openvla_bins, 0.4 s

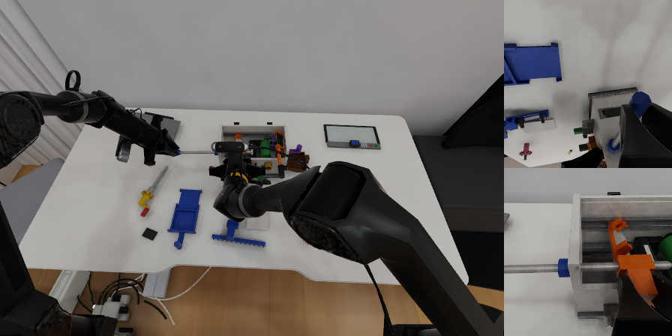R -37 -27 702, 1 -46 89, 100 -1 -1, 20. L -225 -49 706, 48 36 80, -1 -91 42, 14. Camera 684, 0 -54 -84

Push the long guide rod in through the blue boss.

128 127 128 127 125 128 83 128 128 128 128 128 129 0
